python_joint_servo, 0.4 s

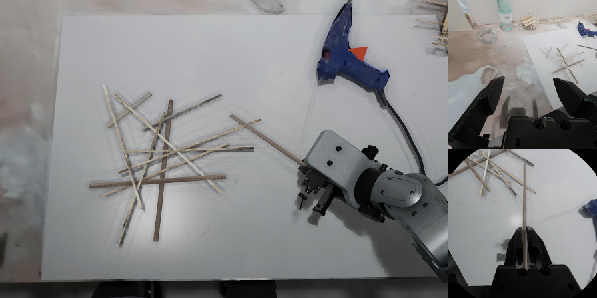R joints -23 -84 33 -21 50 24 30, 231 -175 43, 30 50 -81, 85 -53 -1, 6. L joints 16 39 75 -50 -15 79 -84, 151 283 156, 74 -31 -59, -33 -94 8, 82. Camera 155 -8 688, 15 -7 -99, 3 -100 8
right.servo_j([-0.409, -1.468, 0.577, -0.372, 0.877, 0.419, 0.521])
right.gripper.move(0.006)
left.servo_j([0.281, 0.676, 1.317, -0.866, -0.267, 1.373, -1.471])
left.gripper.move(0.082)

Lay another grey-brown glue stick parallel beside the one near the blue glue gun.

right.servo_j([-0.071, -1.561, 0.527, 0.167, 0.735, -0.410, 0.917])
right.gripper.move(0.000)
